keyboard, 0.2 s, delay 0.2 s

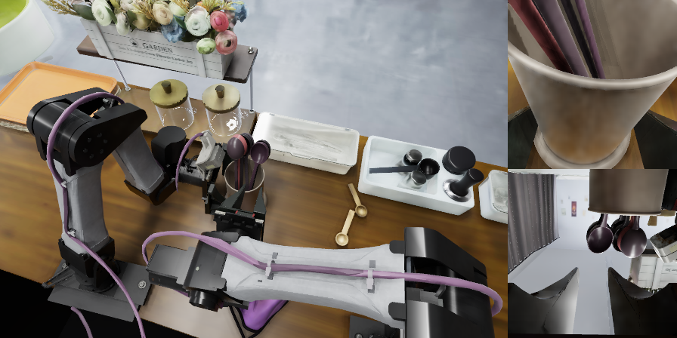R -4 510 254, 23 48 85, -97 4 24, 28. L -24 654 330, 97 9 -22, -21 -11 -97, 87. Camera 694, 0 85 52, 100 0 0

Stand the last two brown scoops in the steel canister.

R> d8 r3 s1 L> a16 r11 w3 q4
